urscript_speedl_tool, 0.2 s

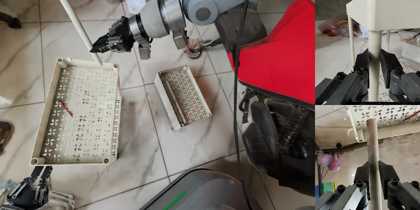R -106 347 271, -82 56 -9, 2 -13 -99, 13. L -225 508 -11, 26 0 97, 97 -1 -26, 14. Camera 772, 18 93 33, 98 -19 0

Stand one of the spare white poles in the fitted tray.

speedl(in_tool([-0.091, -0.021, 0.114, -0.14, -0.33, -0.32]), a=5) # right
rq_move(255) # right
speedl(in_tool([0.000, 0.000, 0.000, 0.00, 0.00, 0.00]), a=5) # left
rq_move(255) # left
